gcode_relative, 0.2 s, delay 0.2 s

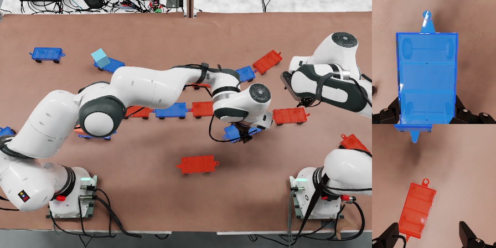R 346 -430 174, -1 0 -100, 91 41 0, 89. L 213 -200 88, -4 -1 -100, -92 -39 4, 72. Camera -93 17 1041, 34 1 -94, 0 -100 -1

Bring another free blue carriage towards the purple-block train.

T1 G91 G1 X0.0 Y0.0 Z0.0 A0.0 B0.0 C0.0 S89.2
T2 G91 G1 X-0.3 Y-0.3 Z-4.2 A0.1 B-0.1 C-0.2 S32.5
